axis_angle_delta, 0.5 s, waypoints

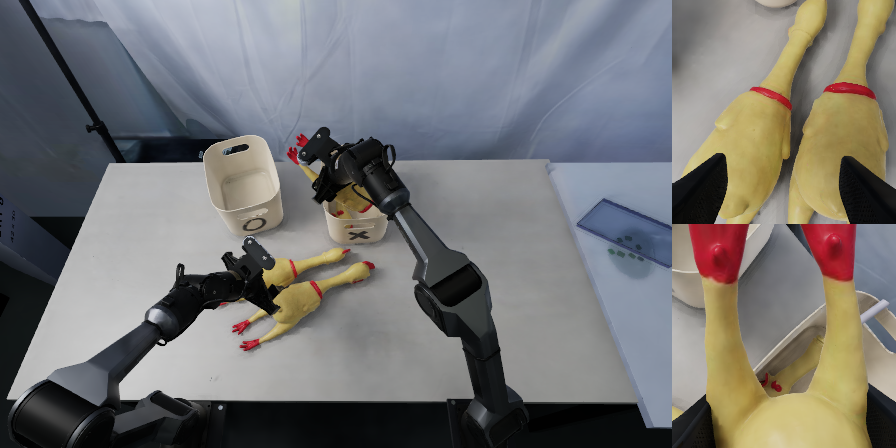R 481 2 255, 52 29 -81, 75 -61 27, 78. L 280 145 138, 47 -34 -81, -71 -69 -13, 63. Camera -85 -30 929, 54 3 -84, 1 -100 -2

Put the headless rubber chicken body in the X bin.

right position: 2.9 -3.1 0.6; rotation: 0.47 0.05 -0.88 8.7; gripper: 3.8
left position: 1.2 -5.9 -2.4; rotation: 0.19 0.56 -0.81 14.2; gripper: 6.3
